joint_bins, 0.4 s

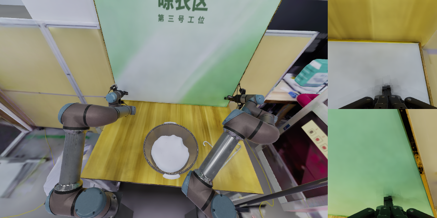R joints 51 -35 59 -138 -40 156, 879 -596 124, 67 43 -60, 14 -87 -48, 0. L joints 87 -39 81 -191 -87 -1, 905 407 123, 86 0 -50, 0 100 0, 0. Camera -81 -21 942, 69 2 -72, 5 -100 2

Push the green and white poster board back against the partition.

125 116 146 125 129 123 0 128 118 144 122 128 128 1
